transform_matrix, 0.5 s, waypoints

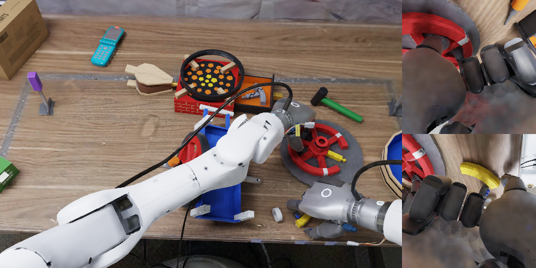R 325 -218 19, 6 4 -100, -88 -47 -7, 27, tips -52 -142 238, -49 -177 237, -21 -141 139, -5 -146 136, 10 -155 126. L 539 -245 19, 2 -19 -98, 95 -30 7, 10, tips -41 153 223, -43 172 223, -19 147 133, 3 148 132, 18 156 121. Camera -6 14 848, 56 0 -83, 1 -100 1
right matrix: 0.473 -0.879 0.062 0.325 -0.881 -0.471 0.041 -0.218 -0.007 -0.074 -0.997 0.019; gripper: 0.027; thumb: -0.052 -0.142 0.238; index: -0.049 -0.177 0.237; middle: -0.021 -0.141 0.139; ring: -0.005 -0.146 0.136; little: 0.010 -0.155 0.126
left matrix: 0.305 0.952 0.017 0.539 0.937 -0.297 -0.186 -0.245 -0.172 0.073 -0.982 0.019; gripper: 0.010; thumb: -0.041 0.153 0.223; index: -0.043 0.172 0.223; middle: -0.019 0.147 0.133; ring: 0.003 0.148 0.132; little: 0.018 0.156 0.121

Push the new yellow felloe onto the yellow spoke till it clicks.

right matrix: 0.466 -0.882 0.064 0.327 -0.885 -0.464 0.049 -0.216 -0.013 -0.080 -0.997 0.012; gripper: 0.026; index: -0.048 -0.176 0.237
left matrix: 0.314 0.950 0.007 0.533 0.933 -0.307 -0.191 -0.250 -0.179 0.067 -0.982 0.018; gripper: 0.000
